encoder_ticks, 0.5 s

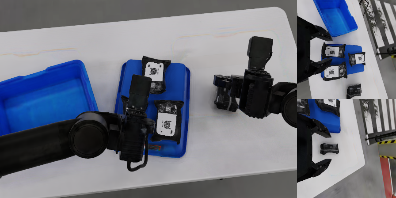R joints -31 -57 37 -105 -110 36 -64, 514 -310 149, 51 -13 -85, -24 -97 0, 89. L joints -66 27 -86 -109 125 23 87, 423 8 154, 44 4 -90, -21 -97 -15, 75. Camera 146 -15 1016, 36 -4 -93, -10 -100 0
1700,1403,2467,851,798,2459,1319,89,1299,2359,1073,811,3467,2312,3034,75

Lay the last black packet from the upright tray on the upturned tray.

1700,1403,2467,851,798,2459,1319,90,1190,2469,1021,624,3569,2231,3071,75
